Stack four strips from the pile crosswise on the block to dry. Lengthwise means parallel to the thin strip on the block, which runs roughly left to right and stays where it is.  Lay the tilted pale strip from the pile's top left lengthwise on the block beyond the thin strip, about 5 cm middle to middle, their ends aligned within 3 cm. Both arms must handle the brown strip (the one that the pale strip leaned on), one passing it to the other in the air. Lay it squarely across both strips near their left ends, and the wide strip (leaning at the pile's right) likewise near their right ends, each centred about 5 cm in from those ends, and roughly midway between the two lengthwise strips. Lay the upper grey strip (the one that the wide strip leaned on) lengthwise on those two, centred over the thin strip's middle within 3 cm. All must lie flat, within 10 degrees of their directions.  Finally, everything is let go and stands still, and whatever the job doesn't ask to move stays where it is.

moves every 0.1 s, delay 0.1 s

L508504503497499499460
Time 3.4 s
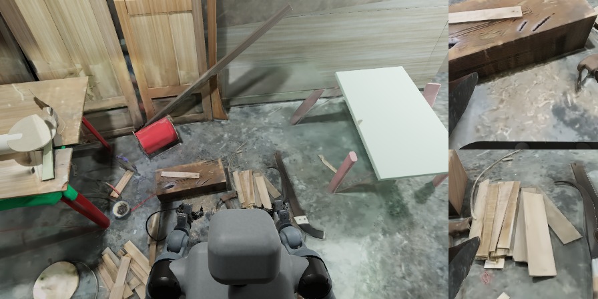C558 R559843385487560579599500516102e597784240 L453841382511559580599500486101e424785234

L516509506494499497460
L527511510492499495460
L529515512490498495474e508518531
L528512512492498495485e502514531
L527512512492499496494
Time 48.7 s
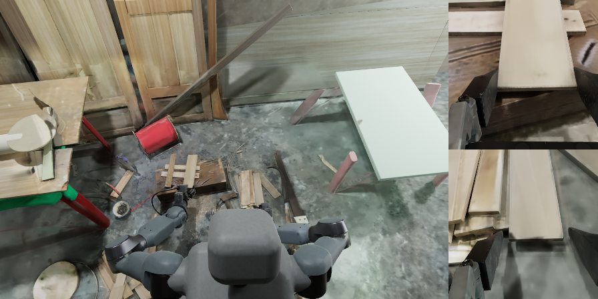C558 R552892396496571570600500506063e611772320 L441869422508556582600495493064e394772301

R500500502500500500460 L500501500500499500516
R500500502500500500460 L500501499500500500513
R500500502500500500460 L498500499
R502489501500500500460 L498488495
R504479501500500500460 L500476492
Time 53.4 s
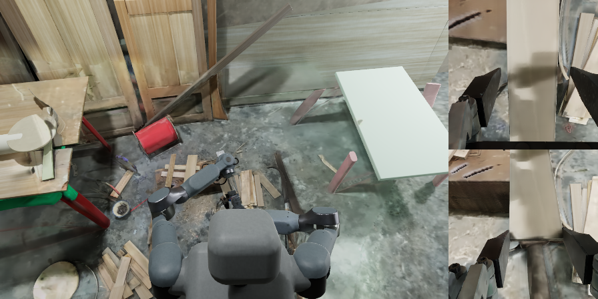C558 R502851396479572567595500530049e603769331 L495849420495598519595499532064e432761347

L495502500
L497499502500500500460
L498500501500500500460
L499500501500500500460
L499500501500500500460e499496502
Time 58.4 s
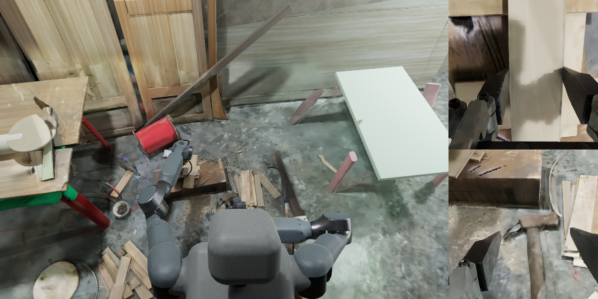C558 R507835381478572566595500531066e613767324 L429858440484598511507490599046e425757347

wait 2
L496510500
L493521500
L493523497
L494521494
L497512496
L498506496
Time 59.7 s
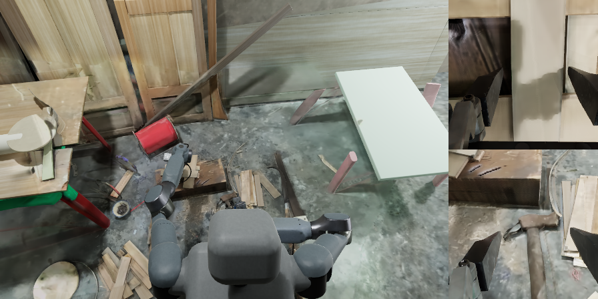C558 R507835381478572566595500531066e613767324 L428866440484598511507490599060e430758348

L501477498
L504469499
L507466498
L502460496e472496489
L498456494e471494488
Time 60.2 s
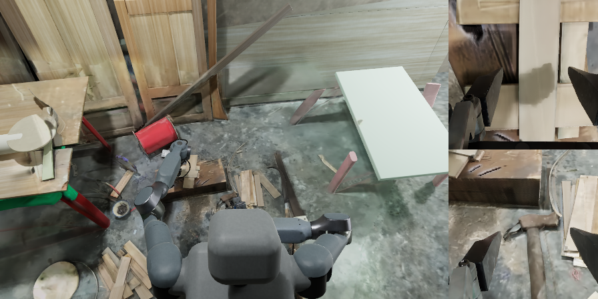C558 R507835381478572566595500531066e613767324 L427854438483598510506491599060e420756345

L499462494
L498468494
L501481498
L501493501
L502499500
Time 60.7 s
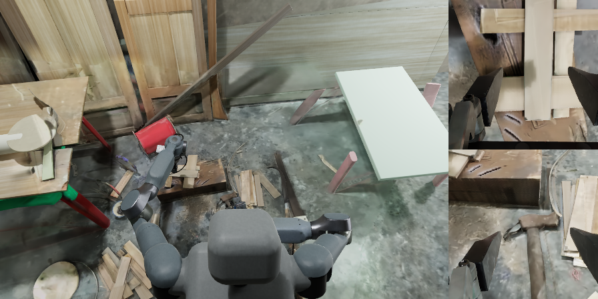C558 R507835381478572566595500531066e613767324 L425839435484598511506490599060e410753341

hold
hold
hold
hold
hold
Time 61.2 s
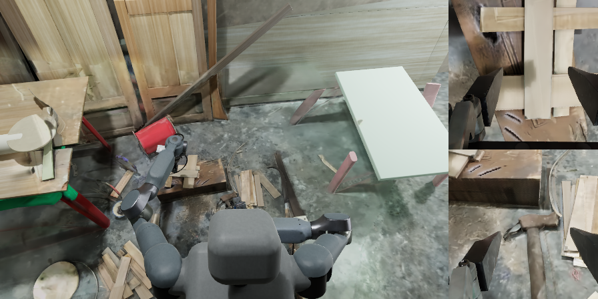C558 R507835381478572566595500531066e613767324 L425839435484598511507490599060e410753341

hold
hold
hold
hold
hold
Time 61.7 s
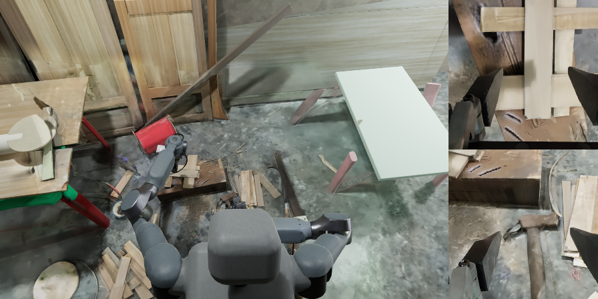C558 R507835381478572566595500531066e613767324 L425839435484598511506490599060e410753341

hold
hold
hold
hold
hold
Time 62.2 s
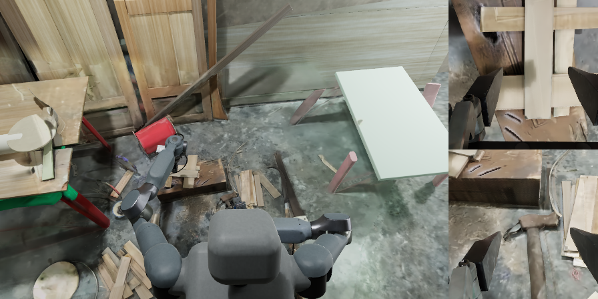C558 R507835381478572566595500531066e613767324 L425839435484598511506490599060e410753341

done
